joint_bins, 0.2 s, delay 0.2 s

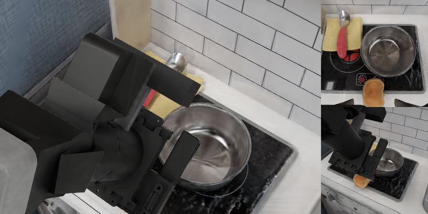R joints 4 76 43 -22 2 3, 295 16 61, 56 0 -83, 1 -100 1, 74. Camera 102 -170 596, 46 34 -82, 60 -80 0

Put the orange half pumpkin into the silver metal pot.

128 137 124 141 128 128 255
